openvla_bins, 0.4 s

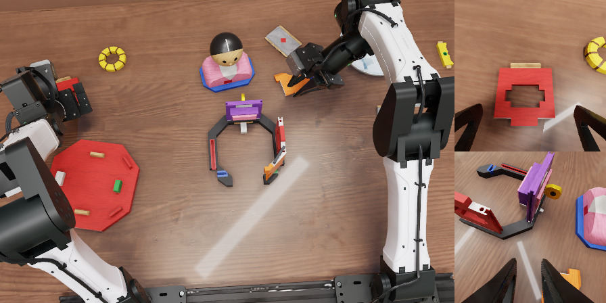R 151 -138 850, -65 48 59, -41 -88 25, 26. L -388 -126 896, -18 -42 89, 96 -27 7, 92. Camera 850, -2 -33 -94

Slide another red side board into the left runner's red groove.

118 143 144 102 105 168 69 128 128 128 129 127 128 255
